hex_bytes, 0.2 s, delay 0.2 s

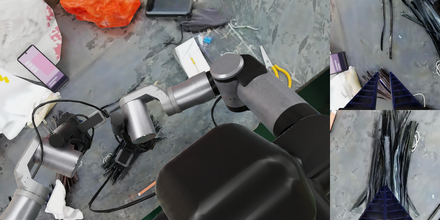R -98 1153 91, -11 97 -22, -89 0 45, 1. L -259 1090 141, 7 91 40, 54 30 -79, 24. Camera 1173, 0 99 17, 100 0 0

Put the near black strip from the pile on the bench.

8048007FD8018057FDFFF7178656EC8307C975CB6B
